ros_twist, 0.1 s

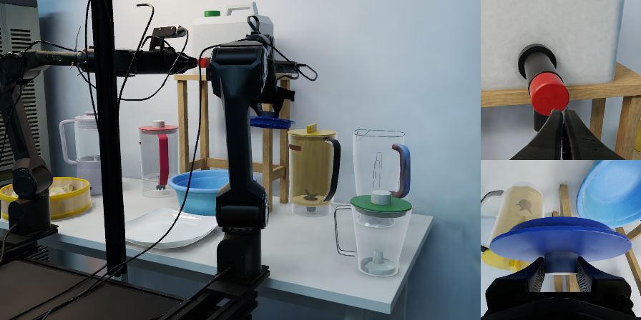R 364 -184 303, 63 19 -76, -22 97 6, 38. L 311 16 436, 97 -23 0, -23 -97 0, 0. Camera -817 -725 421, 87 46 -18, 47 -88 -1

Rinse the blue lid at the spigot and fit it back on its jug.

right_twist: {linear: {x: 0.025, y: -0.061, z: 0.024}, angular: {x: -0.05, y: -0.05, z: -0.15}}
right_gripper: {position: 0.000}
left_twist: {linear: {x: 0.000, y: 0.000, z: 0.000}, angular: {x: 0.00, y: 0.00, z: 0.00}}
left_gripper: {position: 0.000}
